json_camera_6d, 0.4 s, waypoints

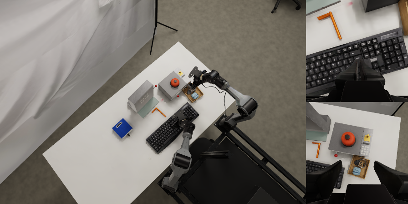R 280 -150 1309, -32 0 95, 61 -76 21, 82. L 193 141 1387, -15 -4 99, 90 -41 12, 5. Camera 1434, -1 -28 -96
{"right": {"position": [0.280, -0.150, 1.309], "rotation": [-0.723, -0.648, -0.239, 0.613, -0.762, 0.209], "gripper": 0.082}, "left": {"position": [0.193, 0.141, 1.387], "rotation": [-0.400, -0.912, -0.093, 0.905, -0.409, 0.120], "gripper": 0.005}}

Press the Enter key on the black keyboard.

{"right": {"position": [0.280, -0.150, 1.309], "rotation": [-0.723, -0.648, -0.241, 0.613, -0.762, 0.208], "gripper": 0.083}, "left": {"position": [0.176, 0.163, 1.287], "rotation": [-0.405, -0.909, -0.097, 0.903, -0.414, 0.111], "gripper": 0.050}}
